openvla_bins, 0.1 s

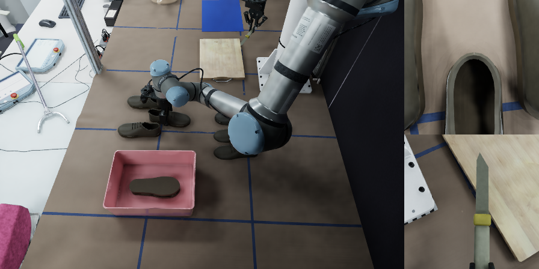R 281 -589 1542, -12 74 67, -87 -40 29, 17. L -160 -78 1293, 0 57 82, 17 -81 56, 88. Camera 1031, -1 -57 -82

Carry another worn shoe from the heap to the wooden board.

128 128 128 128 128 128 1 128 128 128 128 128 128 243
